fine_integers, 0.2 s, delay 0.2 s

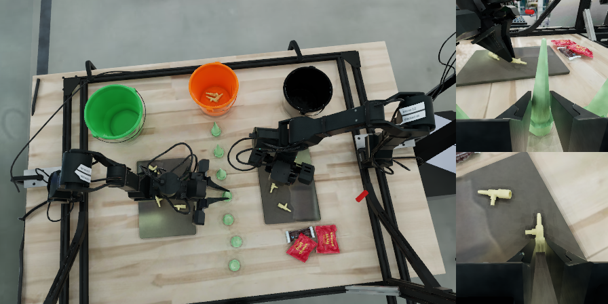R -34 -157 35, -43 21 -88, 44 90 0, 9. L -64 -2 55, -17 -95 -26, -98 18 0, 17. Camera -194 -6 1035, 25 -2 -97, -11 -99 -1
-3361,-15700,3467,-6017,-25790,-1489,880,-6435,-174,5471,12525,-14969,9549,1726

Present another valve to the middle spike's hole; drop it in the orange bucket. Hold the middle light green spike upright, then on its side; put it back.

-3884,-13896,5401,-9621,-25534,-2206,0,-6452,-128,7749,12516,-14966,9549,0
